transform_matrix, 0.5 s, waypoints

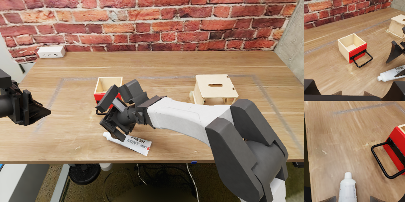R 389 143 59, 28 70 -66, 94 -33 5, 64. L 372 360 184, 74 -52 -43, -58 -82 0, 42. Camera 2 17 608, 70 1 -72, 1 -100 0
right matrix: 0.187 0.942 0.281 0.389 0.637 -0.333 0.695 0.143 0.748 0.049 -0.662 0.059; gripper: 0.064
left matrix: 0.350 -0.576 0.739 0.372 -0.250 -0.818 -0.519 0.360 0.903 -0.003 -0.430 0.184; gripper: 0.042

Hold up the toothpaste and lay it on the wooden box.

right matrix: 0.159 0.952 0.262 0.386 0.633 -0.302 0.713 0.146 0.757 0.053 -0.651 0.063; gripper: 0.066
left matrix: 0.349 -0.578 0.738 0.372 -0.246 -0.816 -0.523 0.359 0.904 0.001 -0.427 0.184
